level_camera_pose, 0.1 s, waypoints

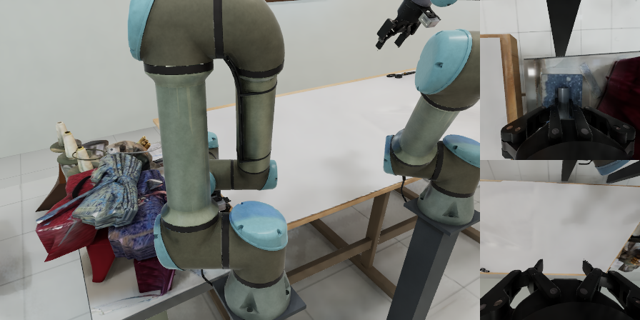R 490 264 1218, -23 88 42, -88 0 -48, 88. L -98 727 831, 0 100 0, -90 0 -44, 24. Camera 788, 0 50 87, 100 1 0
R623566555477588542412500452088 L476682458500600500410500456024

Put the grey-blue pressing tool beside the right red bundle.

L476683458500600501410500456000
